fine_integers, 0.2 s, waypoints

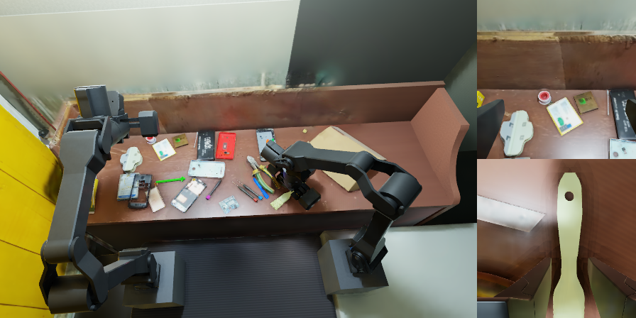R 238 -151 21, 8 -15 -98, -83 -56 2, 26. L 352 314 295, 78 1 -62, 0 -100 -2, 86. Camera -138 41 854, 52 -2 -85, -7 -100 -2
23762,-15147,2094,26878,-14149,2216,2616,35241,31376,29478,-28143,108,-13605,8600

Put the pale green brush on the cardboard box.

23756,-15152,1590,26866,-14146,2208,2561,35239,31378,29481,-28143,100,-13607,8600
